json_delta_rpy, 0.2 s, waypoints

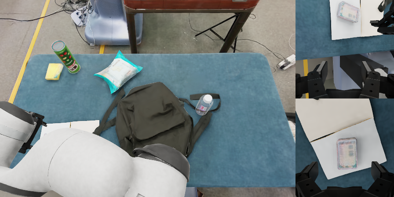R 361 419 177, 1 -1 -100, -95 30 -1, 80. L 248 582 298, 1 -40 -91, 0 -91 40, 50. Camera 207 -12 867, 40 0 -92, -3 -100 -1

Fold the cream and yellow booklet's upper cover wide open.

{"right": {"position": {"x": -3.0, "y": 2.3, "z": -7.1}, "rotation": {"roll": 0.3, "pitch": 0.6, "yaw": 1.2}}, "left": {"position": {"x": 0.0, "y": 0.0, "z": -0.1}, "rotation": {"roll": 0.0, "pitch": 0.1, "yaw": 0.0}, "grip": 0.58}}
